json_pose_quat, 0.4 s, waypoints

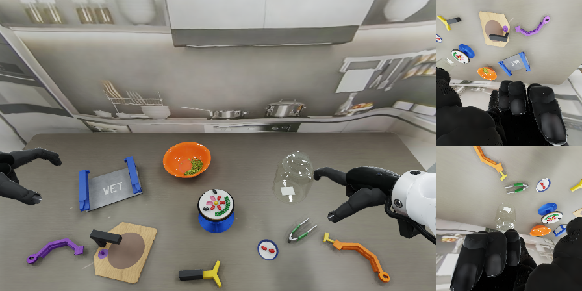R 402 -292 236, -16 44 -89, -97 9 21, 93, tips -55 -103 177, -62 -218 173, -13 -137 112, 1 -131 102, 13 -132 90. L 370 332 311, -4 -63 -78, 93 27 -27, 94, tips -39 102 184, -38 216 180, 2 139 117, 13 138 107, 27 128 86. Camera 118 -33 696, 71 2 -70, 2 -100 -1
{"right": {"position": [0.402, -0.292, 0.236], "rotation": [0.087, -0.637, 0.733, 0.222], "gripper": 0.093, "thumb": [-0.055, -0.103, 0.177], "index": [-0.062, -0.218, 0.173], "middle": [-0.013, -0.137, 0.112], "ring": [0.001, -0.131, 0.102], "little": [0.013, -0.132, 0.090]}, "left": {"position": [0.370, 0.332, 0.311], "rotation": [0.169, 0.533, 0.779, -0.286], "gripper": 0.094, "thumb": [-0.039, 0.102, 0.184], "index": [-0.038, 0.216, 0.180], "middle": [0.002, 0.139, 0.117], "ring": [0.013, 0.138, 0.107], "little": [0.027, 0.128, 0.086]}}

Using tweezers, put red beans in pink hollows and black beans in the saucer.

{"right": {"position": [0.412, -0.282, 0.198], "rotation": [0.026, -0.715, 0.691, 0.101]}, "left": {"rotation": [0.169, 0.533, 0.778, -0.286]}}
